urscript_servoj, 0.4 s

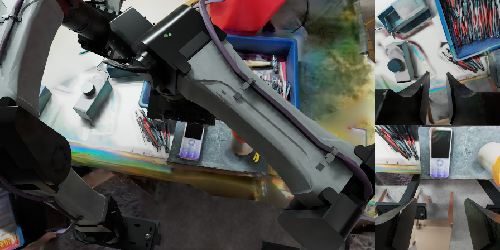R joints 57 112 123 -89 16 54, 224 74 226, 34 1 -94, 2 -100 0, 69. L joints 10 99 101 -68 13 26, 369 275 217, 43 -15 -89, -31 -95 1, 24. Camera -6 -10 693, 42 15 -90, 18 -98 -8
servoj([0.9917, 1.9566, 2.1442, -1.5568, 0.2854, 0.9439]) # right
rq_move(54) # right
servoj([0.1830, 1.7196, 1.7572, -1.1902, 0.2289, 0.4497]) # left
rq_move(185) # left

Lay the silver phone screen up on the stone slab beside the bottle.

servoj([0.9914, 1.9436, 2.1295, -1.5521, 0.2814, 0.9445]) # right
rq_move(50) # right
rq_move(184) # left
